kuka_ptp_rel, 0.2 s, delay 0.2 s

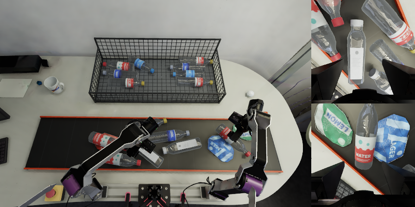R joints -23 93 78 -68 0 -68, 290 -415 167, 11 -4 -99, -71 70 -11, 80. L joints -48 94 81 -70 -3 77, 219 65 174, 12 -5 -99, 82 -56 13, 75. Camera 2 2 1048, 45 0 -90, 1 -100 1

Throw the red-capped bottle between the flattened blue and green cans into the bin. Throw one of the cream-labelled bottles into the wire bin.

R: PTP_REL {A1 -0.96, A2 1.26, A3 -0.38, A4 0.10, A5 -0.03, A6 -0.19}
R: GRIP(79.7)
L: PTP_REL {A1 -0.78, A2 0.93, A3 -0.93, A4 0.87, A5 0.57, A6 -0.19}
L: GRIP(75.7)
